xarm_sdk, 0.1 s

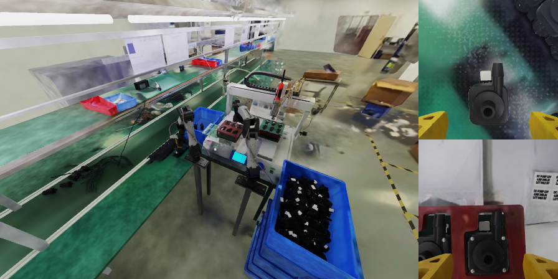R 445 44 335, 52 -1 -85, -1 -100 1, 50. L 106 522 116, -33 23 -92, 60 80 -2, 58. Camera -639 -262 1052, 66 38 -64, 50 -87 0
right.set_servo_cartesian([445.3, 43.9, 335.4, 179.5, -31.5, -0.6])
right.set_gripper_position(451)
left.set_servo_cartesian([106.3, 522.3, 116.0, -179.0, -23.5, 142.5])
left.set_gripper_position(523)

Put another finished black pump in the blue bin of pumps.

right.set_servo_cartesian([442.1, 44.2, 319.2, 179.2, -31.3, 0.1])
right.set_gripper_position(440)
left.set_servo_cartesian([107.5, 519.3, 93.5, -178.8, -23.4, 144.3])
left.set_gripper_position(528)
